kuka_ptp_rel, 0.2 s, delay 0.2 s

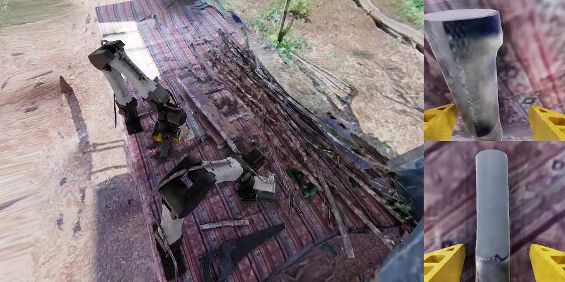R joints 17 107 63 -29 22 49, 383 -275 19, 37 -27 -89, -58 -82 1, 59. L joints -51 88 46 -44 11 -111, 133 114 16, -10 -17 -98, 86 -50 0, 66. Camera 96 -508 881, 22 51 -83, 92 -39 0

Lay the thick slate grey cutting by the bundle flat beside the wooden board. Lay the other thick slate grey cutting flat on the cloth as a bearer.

R: GRIP(57.7)
L: PTP_REL {A1 0.01, A2 -0.11, A3 0.10, A4 -0.16, A5 0.10, A6 0.02}
L: GRIP(66.3)
